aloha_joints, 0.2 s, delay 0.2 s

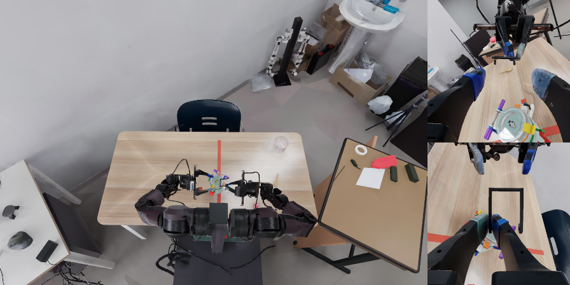R joints 12 58 -45 105 -4 26 34, 228 -33 216, 21 92 -32, 85 -1 53, 3. L joints -34 -47 60 74 12 -25 -70, 235 37 236, -3 -100 4, -85 1 -53, 53. Camera -195 22 1337, 51 1 -86, 2 -100 0
[-0.592, -0.814, 1.044, 1.286, 0.208, -0.445, -1.218, 0.58, 0.214, 1.012, -0.790, 1.835, -0.078, 0.449, 0.595, 0.04]

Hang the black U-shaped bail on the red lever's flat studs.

[-0.607, -0.757, 1.057, 1.266, 0.207, -0.454, -1.192, 0.59, 0.215, 1.014, -0.793, 1.836, -0.076, 0.447, 0.595, 0.00]
